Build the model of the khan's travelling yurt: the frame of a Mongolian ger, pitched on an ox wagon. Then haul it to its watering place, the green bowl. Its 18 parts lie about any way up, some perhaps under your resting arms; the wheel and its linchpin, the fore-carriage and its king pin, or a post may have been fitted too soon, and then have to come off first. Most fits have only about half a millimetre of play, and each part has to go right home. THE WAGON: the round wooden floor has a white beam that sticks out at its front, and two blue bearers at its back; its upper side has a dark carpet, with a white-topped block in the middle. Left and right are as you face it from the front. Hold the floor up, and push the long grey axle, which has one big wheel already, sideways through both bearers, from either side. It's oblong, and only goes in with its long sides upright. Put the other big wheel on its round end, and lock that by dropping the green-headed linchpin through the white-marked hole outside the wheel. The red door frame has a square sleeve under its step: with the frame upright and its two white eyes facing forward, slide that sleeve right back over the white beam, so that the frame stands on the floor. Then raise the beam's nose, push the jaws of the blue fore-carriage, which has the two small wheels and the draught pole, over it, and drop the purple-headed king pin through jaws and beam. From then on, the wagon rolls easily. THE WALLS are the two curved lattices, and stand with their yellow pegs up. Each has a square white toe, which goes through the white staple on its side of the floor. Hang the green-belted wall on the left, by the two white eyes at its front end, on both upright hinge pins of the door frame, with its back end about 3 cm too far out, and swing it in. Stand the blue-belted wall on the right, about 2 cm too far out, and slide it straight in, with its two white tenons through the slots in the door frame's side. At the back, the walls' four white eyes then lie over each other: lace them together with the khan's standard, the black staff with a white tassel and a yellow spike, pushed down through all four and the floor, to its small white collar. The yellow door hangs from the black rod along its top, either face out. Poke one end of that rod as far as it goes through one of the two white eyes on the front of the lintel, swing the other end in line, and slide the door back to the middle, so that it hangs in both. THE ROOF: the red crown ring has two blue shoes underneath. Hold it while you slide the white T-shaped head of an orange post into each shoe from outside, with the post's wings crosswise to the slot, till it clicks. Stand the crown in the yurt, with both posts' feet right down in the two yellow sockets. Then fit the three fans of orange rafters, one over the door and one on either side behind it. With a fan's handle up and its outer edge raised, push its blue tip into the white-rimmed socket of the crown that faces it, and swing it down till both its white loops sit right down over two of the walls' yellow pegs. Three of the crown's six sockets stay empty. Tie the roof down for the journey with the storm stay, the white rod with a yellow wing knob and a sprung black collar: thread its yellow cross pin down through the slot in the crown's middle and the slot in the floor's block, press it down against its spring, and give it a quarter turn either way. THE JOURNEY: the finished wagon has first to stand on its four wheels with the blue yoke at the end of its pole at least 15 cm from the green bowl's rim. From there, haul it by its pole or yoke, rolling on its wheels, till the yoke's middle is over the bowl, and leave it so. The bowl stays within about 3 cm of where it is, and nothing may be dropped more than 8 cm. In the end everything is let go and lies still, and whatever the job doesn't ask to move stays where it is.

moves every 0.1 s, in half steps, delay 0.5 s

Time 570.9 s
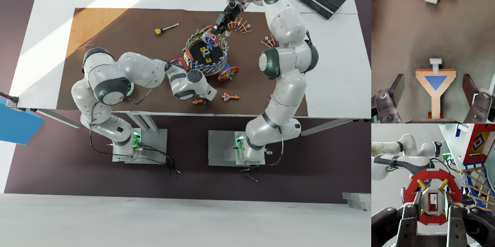C577 R533713419434533433528594519035e599669353 L531786358526596505515501401081e426655330

hold
L498494502
L496494502
L496496500
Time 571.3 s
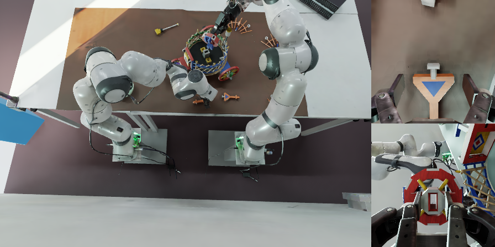C577 R533713419434533433528594519035e599669353 L533788358527596503515499401081e427656332

L496496500
L496496500
L496496500
L494496500
L494496500
L494496500502500502460
L494498500502500502460
L494500500500500502460
L494500500500500502460
L492502500500500502460
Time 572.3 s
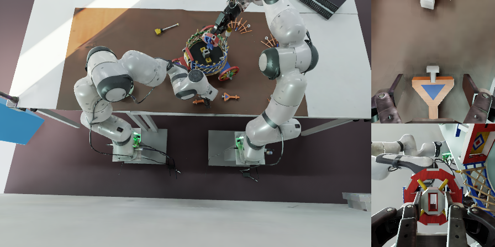C577 R533713419434533433528594519035e599669353 L533788358527596503515499401081e427656333

L492504500500500502460
L494502500500500502460
L494502500
L494502500
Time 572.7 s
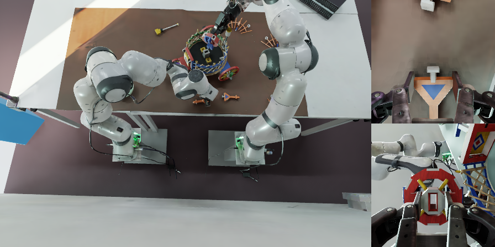C577 R533713419434533433528594519035e599669353 L534787358527596503514499401054e427656333

L496502500
L496502500
hold
hold
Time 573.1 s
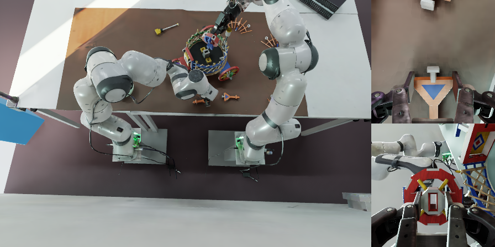C577 R533713419434533433528594519035e599669353 L533787358527596503514499401054e427656332

R499484472502486502490
R497468446504474504490
R496462422506464506490
R494464412508460508490
R494482412508460508490
R494496416508464508490
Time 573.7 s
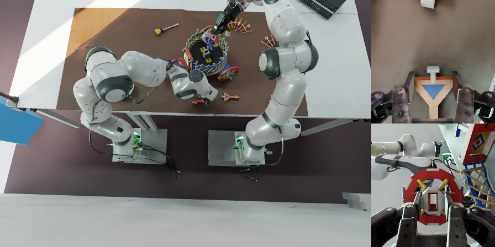C577 R533713419434533432528594519035e598669353 L533787358526596503514500401054e427656332

R495506428508470506490
R497512438506476506490
R501512444504480504490
R503512450502484504490
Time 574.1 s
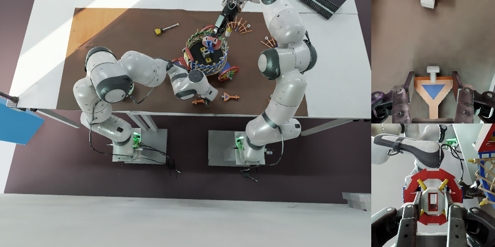C577 R532708408447533421521594525035e597668353 L533787358526596503514500401054e427656332

R503512454502488504490
R503510456502490504490
R503510456502490504490
R503508456502490504490
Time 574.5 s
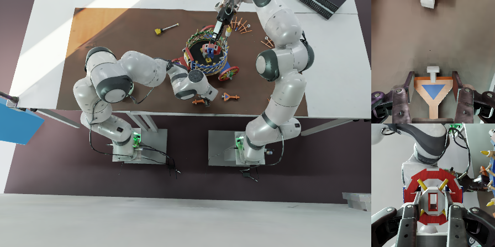C577 R531710400459534415515594531035e594668352 L533787358526596503514500401054e427656332

R503506456502490504490
R503504460502492502490
R505502464
R505500470
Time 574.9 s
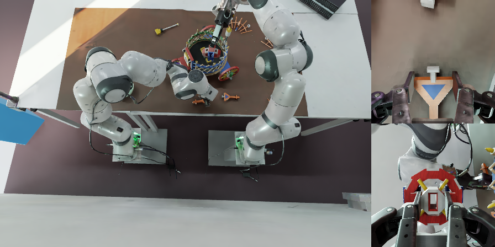C577 R530712398463534414512594532035e593668352 L533787358526596503514500401054e427656332

R505498472
R505498474
R505498474
R504498476
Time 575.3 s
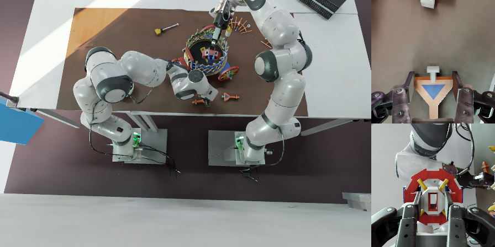C577 R530713396466535413511594533035e593668351 L533787358526596503514500401054e427656332

R504502480
R502506488
R500510496
R498510504
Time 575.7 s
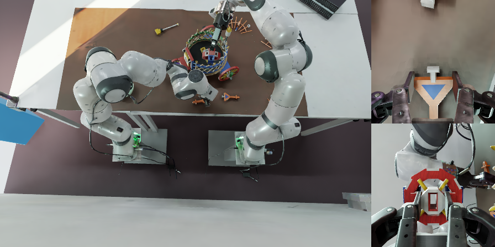C577 R530712394466535413510594534035e593666350 L533787358526596503514500401054e427656332

R496508506
R496504508
R496500506
R498498506
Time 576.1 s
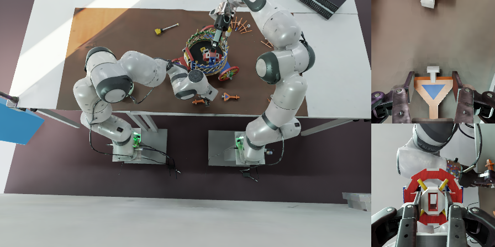C577 R531712391467535412509594534035e593665348 L533787358526596503514500401054e427656332

R498498506
R498498506
R498498506
R498498506
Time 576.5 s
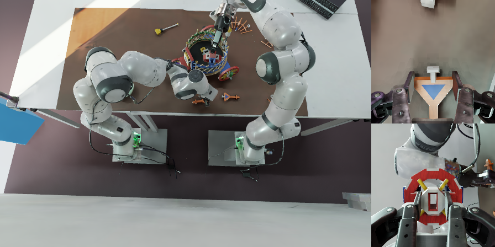C577 R531713392466535413510594534035e593664348 L533787358526596503514500401054e427656332

R498498506
R498498504
R498498504
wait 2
L500460500500494498490
L498416502502488498490
L500378506506480494490
L502350510512474492490
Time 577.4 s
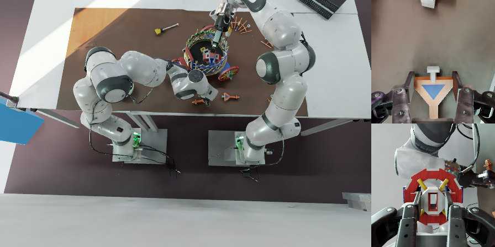C577 R531713392466536413510593534035e593664348 L533787358526596503514500401054e426655332

L502342512516466490490
R500496498 L498346510518460490490
R500496498 L498352510518454488490
R500496498 L500356510516450486490
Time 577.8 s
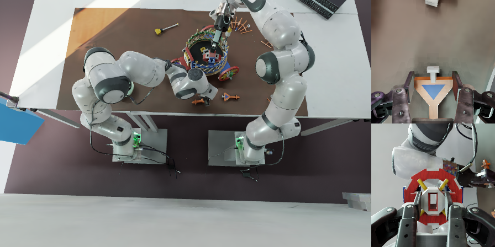C577 R531713393466535413510593534035e593665348 L532782358526596502521496402054e424653327

R500498498 L502358510514448486490
L502358508514448484490
L506354508514448484490
L510350508514450484490
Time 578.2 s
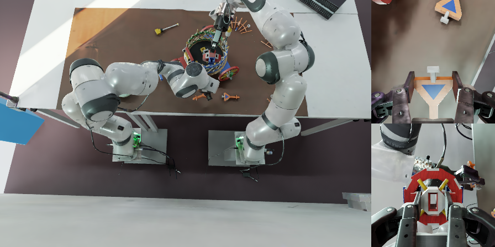C577 R531713393466535413510593534035e593665348 L531760361528595514542501409054e417649308

L514346506514450484490
L516344506514450484490
L518346506512450484490
L516346506514450484490
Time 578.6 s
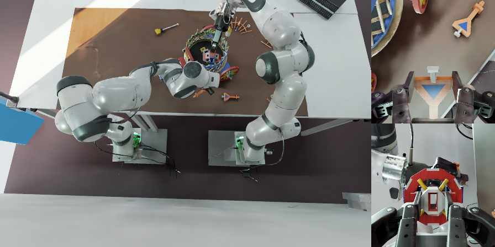C577 R531713392467535413510594534035e593665348 L528746364528592526562503422054e412648294

L516346506514450484490
L516346506514450484490
L516348508516450486490
L516348510516452486490
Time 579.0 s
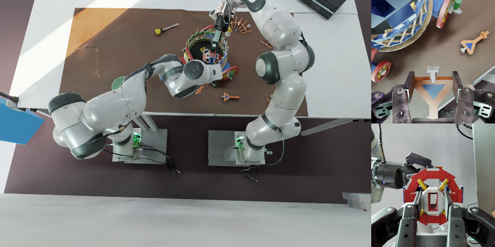C577 R531713392467535413510594534035e593665348 L527728366524589538581503441054e410650282

L518370514518456488490
L518390516516460488490
L520422512514472492490
L520442504512484494490
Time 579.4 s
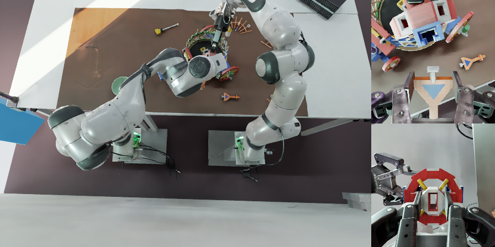C577 R531713392467535413510594534035e593665348 L526709368517586548595499468054e413654273

L518454498510494496490
L518458494510498496490
L516458494510500496490
L516458492510500496490
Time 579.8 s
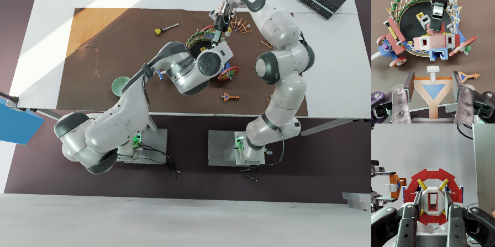C577 R531713392466535413510594534035e593665348 L526699371511584553599496485054e417656271

L516462492508500498490
L512474494
L506488496
hold
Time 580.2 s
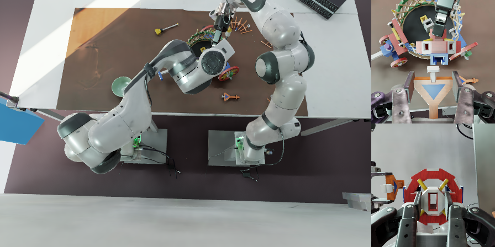C577 R531713392466535413510594534035e593665348 L526697372510583555599496488054e419656270

L498504506
L498504506
L498504502
hold
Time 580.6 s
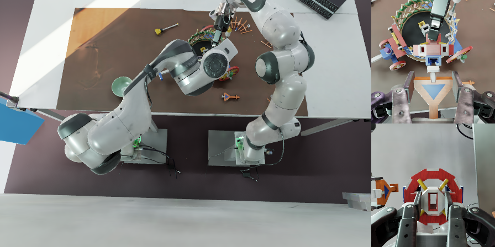C577 R531713392466535413510594534035e593665348 L528692370511581558599495488054e419657270

hold
hold
L502516506
L502528512
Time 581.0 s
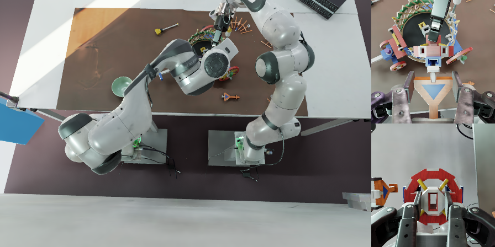C577 R531713392466535413510594534035e593665348 L528693371510581558599496488054e419657270

L504532516
L504536518
L508534518
L510530518
L510528516
L512526514
L512526512
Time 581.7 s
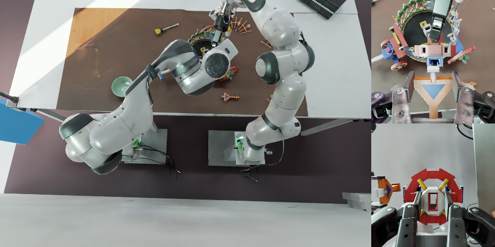C577 R531713392466535413510594534035e593665348 L527695372509581557599497489054e420657270

L512526512
L512524510
L512518510
L512514508
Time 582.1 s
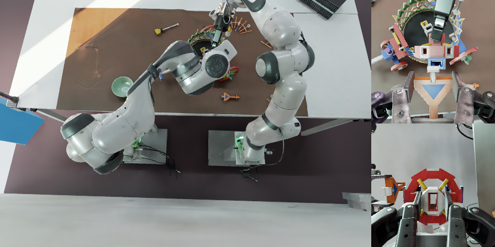C577 R531713392466535413510594534035e593665348 L527698373508581558599498489054e421657270

L512510506
L512510506
L512510506
L510510504
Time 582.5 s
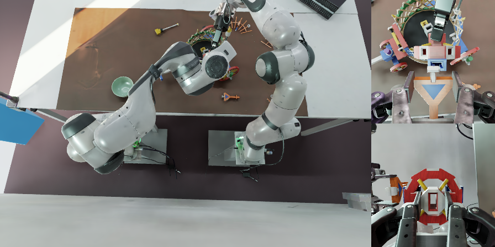C577 R531713392466535413510594534035e593665348 L528701374508581558599498489054e421657270

L506508502
L504504500
hold
L502500496
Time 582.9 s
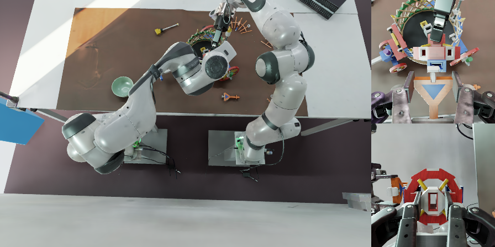C577 R531713392466535413510594534035e593665348 L528701375509581558599497488054e421657271

L500498496
L500498494
L500498496
hold
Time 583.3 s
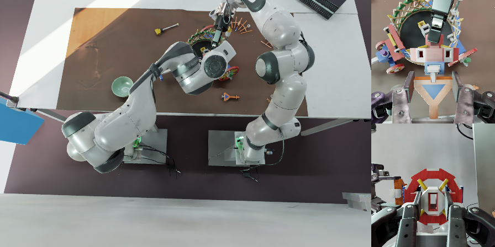C577 R531713392466535413510594534035e593665348 L529702376511581558599496488054e421657271

hold
hold
hold
hold
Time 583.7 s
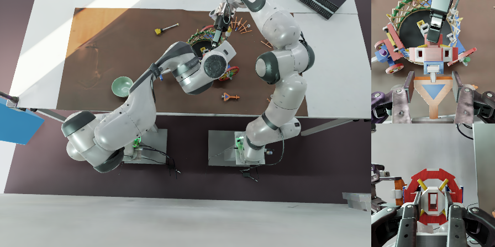C577 R531713392466535413510594534035e593665348 L529702375511581558599495488054e421657272

L498500502
L498504502
L500508502
L500512504
L500516504
L502518506
L504520506
L506520506
L506516506
L504514506
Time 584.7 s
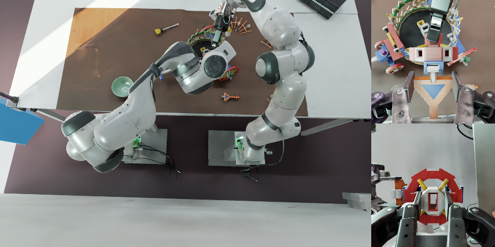C577 R531713392466535413510594534035e593665348 L529703376510581557599496488054e421656272

L504510506
L502510506
L502508506
L502508506
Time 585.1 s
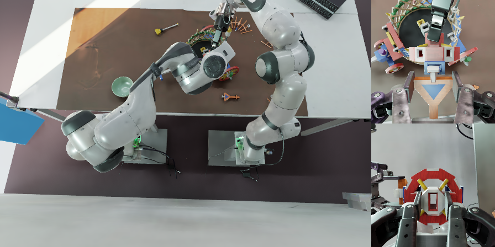C577 R531713392466535412510594534035e593665348 L529704376511581557599495488054e421656272

L502508506
L500506504
L500504504
hold
hold
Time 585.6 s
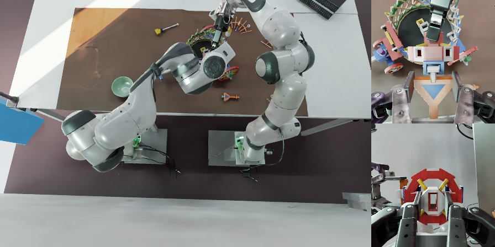C577 R531713392466535412510594534035e593665348 L529705376511581557599495487054e421656272

L500496500
L500496500
L500496500
L500496500
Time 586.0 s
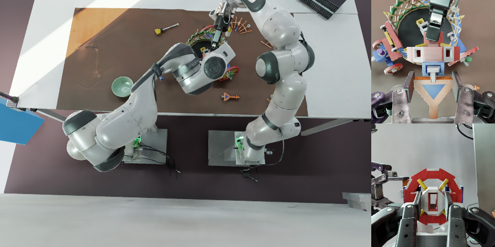C577 R531713392466535412510594534035e593665348 L529706376511581557599496488054e422656272

L500496500
L500496500
L500496500
L500500500
L500504502
L500508504
L502512504498500500490
L502516506
L502520506
L502522508
L502524508
L500520508
L500516506
L500512504
L500510504
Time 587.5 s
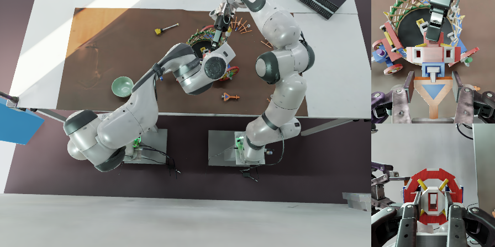C577 R531713393466535413510594533035e593665348 L530707377510581557599496488054e423657273

L500510504
L500510504
L500508502
L500506502
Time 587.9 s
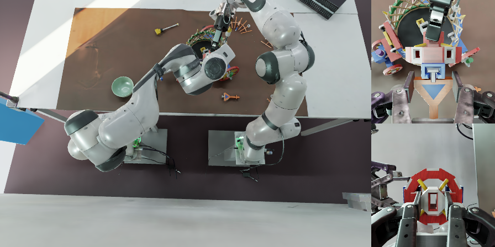C577 R531713392466535413510594534035e593665348 L530708377510581558599496488054e423657273

hold
R502498498
R502498498
R502498496
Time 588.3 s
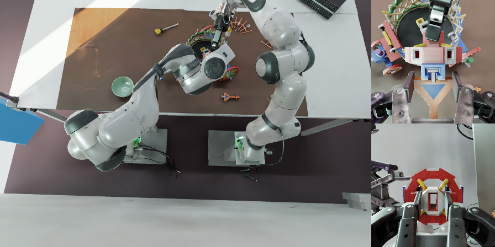C577 R531713393466535413510594534035e593665348 L530709378510581557599496488054e423656273

R502498496
R502498496 L502502500498500500514
R502498496 L500502500
R502498496 L500502498498500500512
L502500498500500500506
L504496492
R500504502 L504494490
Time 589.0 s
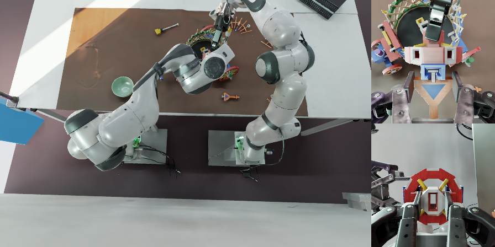C577 R531713393466535413510594534035e593665348 L530710378510582557599496488057e423656274

R500504502 L500474478
R500504502 L497456468
R500504502 L491434454
R500504502 L483418444
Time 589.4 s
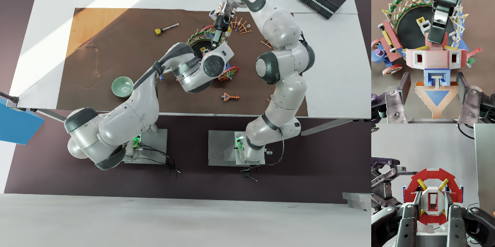C577 R531712392467535412509594533035e593665348 L529711379511582556599495488065e423656274

R500504504 L479430454
R500504504 L481450468
R500504504 L480472482
R500504504 L480484490
